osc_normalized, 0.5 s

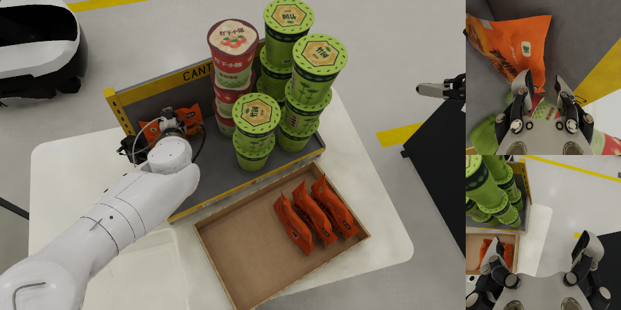R 492 -438 407, 79 21 -57, 25 -97 0, 125. L 697 82 185, 87 -6 -49, 49 9 87, 40. Camera 196 63 897, 44 -13 -89, -28 -96 0

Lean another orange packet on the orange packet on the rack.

[0.000, 0.000, 0.000, 0.000, 0.000, 0.000, -1.00, -0.246, -0.059, 0.227, 0.076, -0.017, -0.068, 0.37]
